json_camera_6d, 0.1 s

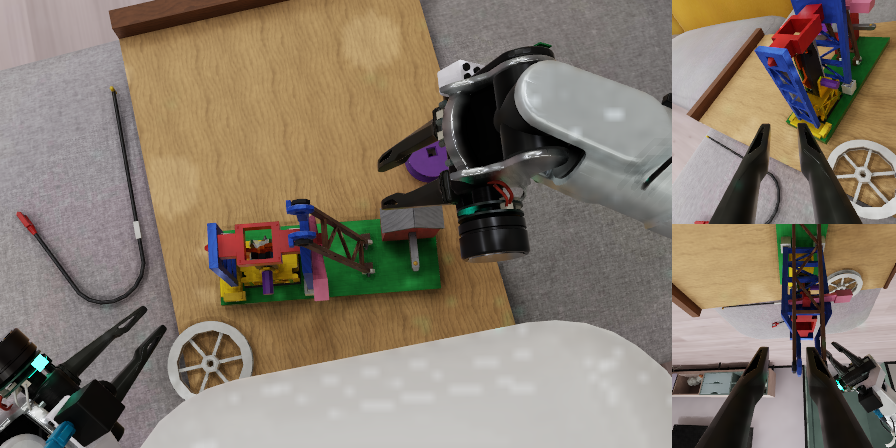R 39 -31 547, -56 21 80, 8 98 -20, 24. L -165 89 619, 54 -66 53, 64 73 24, 18. Camera 781, 0 -20 -98
{"right": {"position": [0.039, -0.031, 0.547], "rotation": [0.824, 0.046, 0.565, 0.083, 0.976, -0.201], "gripper": 0.024}, "left": {"position": [-0.165, 0.089, 0.619], "rotation": [0.541, -0.208, -0.815, 0.644, 0.725, 0.243], "gripper": 0.018}}

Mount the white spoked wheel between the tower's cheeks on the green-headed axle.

{"right": {"position": [0.039, -0.031, 0.547], "rotation": [0.824, 0.046, 0.565, 0.084, 0.976, -0.201], "gripper": 0.025}, "left": {"position": [-0.157, 0.098, 0.626], "rotation": [0.638, -0.086, -0.765, 0.513, 0.788, 0.339], "gripper": 0.018}}
